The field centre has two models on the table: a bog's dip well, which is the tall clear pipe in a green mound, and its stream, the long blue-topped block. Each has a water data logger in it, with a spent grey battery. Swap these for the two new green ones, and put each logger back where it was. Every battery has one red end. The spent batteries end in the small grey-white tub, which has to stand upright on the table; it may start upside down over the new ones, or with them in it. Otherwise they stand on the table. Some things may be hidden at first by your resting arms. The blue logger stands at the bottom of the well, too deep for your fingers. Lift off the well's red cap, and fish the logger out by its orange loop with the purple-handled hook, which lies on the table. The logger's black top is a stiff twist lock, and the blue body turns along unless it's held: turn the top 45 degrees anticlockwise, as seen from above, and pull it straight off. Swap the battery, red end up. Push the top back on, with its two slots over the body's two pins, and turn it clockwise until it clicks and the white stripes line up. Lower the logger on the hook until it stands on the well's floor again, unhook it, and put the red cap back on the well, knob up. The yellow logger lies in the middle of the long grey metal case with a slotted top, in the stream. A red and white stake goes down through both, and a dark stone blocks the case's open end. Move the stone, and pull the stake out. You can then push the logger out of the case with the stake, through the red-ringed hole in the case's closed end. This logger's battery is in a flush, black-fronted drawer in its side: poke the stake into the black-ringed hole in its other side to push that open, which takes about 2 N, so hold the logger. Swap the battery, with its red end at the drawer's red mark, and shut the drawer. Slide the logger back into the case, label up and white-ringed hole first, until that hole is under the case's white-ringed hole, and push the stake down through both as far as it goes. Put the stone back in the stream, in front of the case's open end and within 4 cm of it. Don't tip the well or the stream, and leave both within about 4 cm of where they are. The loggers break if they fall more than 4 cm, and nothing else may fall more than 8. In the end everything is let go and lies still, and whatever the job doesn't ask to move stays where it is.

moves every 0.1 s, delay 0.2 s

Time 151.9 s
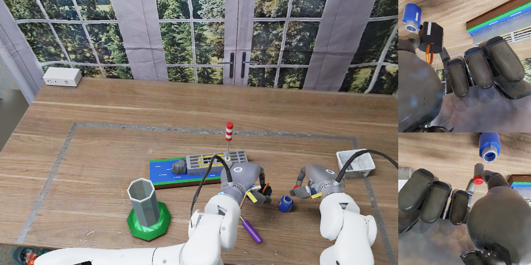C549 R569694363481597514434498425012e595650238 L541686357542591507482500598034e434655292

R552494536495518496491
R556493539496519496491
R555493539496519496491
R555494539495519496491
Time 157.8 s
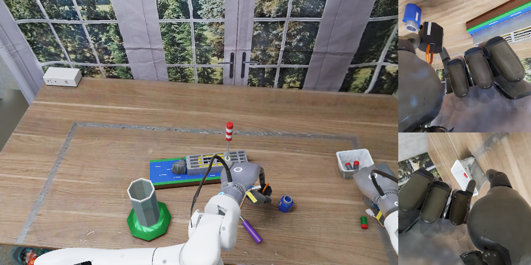C549 R619697366549580533498539408024e615618235 L541686357542591507482500598034e434655292

R501512473498473484500
R501512474498473484500e500495492
R501513474497474485500e500499494
R502511476498474486500
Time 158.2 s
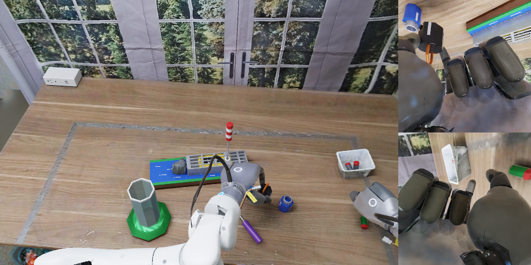C549 R618702354548569554547532418024e616611230 L541686357542591507482500598034e434655292

R501508478499473485500
R501510477499473485500
R500511476499473485500e500501502
R500510480499478487500e499505500
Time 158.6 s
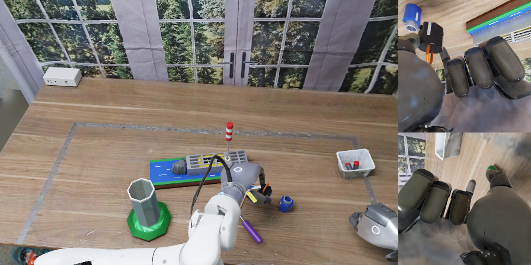C549 R617706344537561570581516443024e616610230 L541686357542591507482500598034e434655292

R500507486499483491500
R500501495500491495500
hold
hold
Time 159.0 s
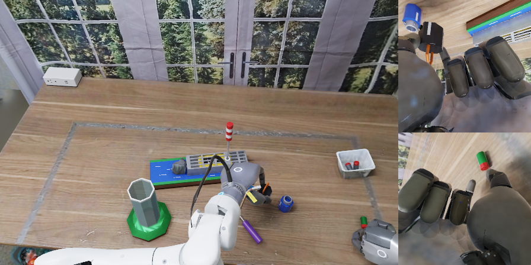C549 R616709337525557578595501470024e616610231 L541686357542591507482500598034e434655292

hold
hold
R501506508500497500500
R501512515500495500500
R503513517500496500500
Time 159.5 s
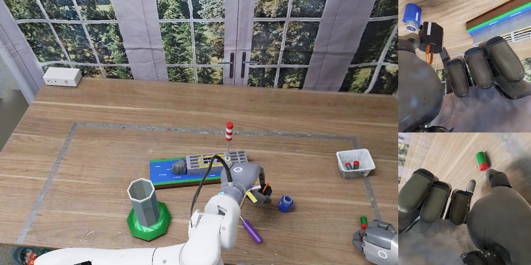C549 R617710337524557579596500471024e616610232 L541686357542591507482500598034e434655292

R504511514e496524511
R503510514e495526506
R502506518
R500500500500500500500
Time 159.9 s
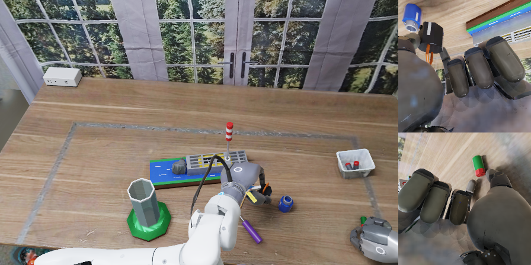C549 R618715341520558579597500476024e616614239 L541686357542591507482500598034e434655292

R500500500
R498501500
R498498500
R499499498
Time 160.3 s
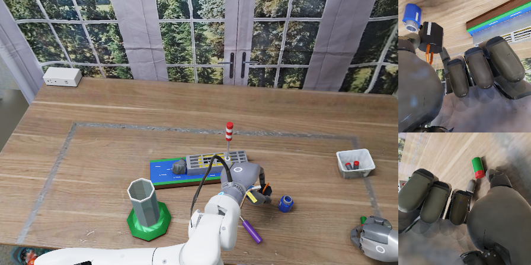C549 R618715342520558579597500476024e616616239 L541686357542591507482500598034e434655292

hold
hold
hold
hold
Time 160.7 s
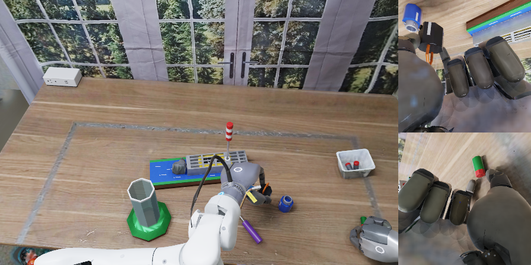C549 R618715342520558579597500476024e616615239 L541686357542591507482500598034e434655292

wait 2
R501500504
R501500507
R501501509501499500500
R500502508
R500503506
R500503504e497510499
